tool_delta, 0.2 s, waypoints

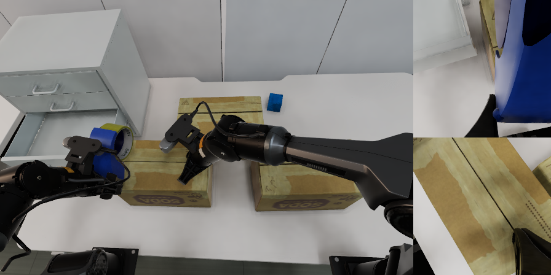R -72 519 263, -38 89 26, 57 0 82, 0. L -280 506 206, 12 92 37, 97 -2 -25, 58. Camera 705, -6 84 53, 100 8 0

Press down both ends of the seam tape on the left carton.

R481508511499499501500 L502503498502503502459
